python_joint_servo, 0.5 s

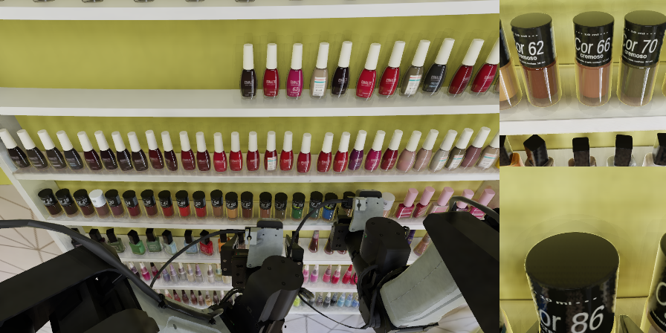R joints 6 119 38 71 6 1, 482 -213 23, 98 0 -18, 0 -100 0, 32. L joints -50 116 48 48 -48 -14, 390 -22 37, 97 0 -23, -1 -100 -2, 98. Camera 50 -14 505, 77 3 -63, 3 -100 -1
right.servo_j([0.109, 2.081, 0.665, 1.236, 0.111, 0.019])
right.gripper.move(0.032)
left.servo_j([-0.876, 2.020, 0.836, 0.834, -0.837, -0.248])
left.gripper.move(0.098)

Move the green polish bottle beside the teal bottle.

right.servo_j([0.137, 1.799, 0.381, 1.205, 0.138, 0.026])
right.gripper.move(0.075)
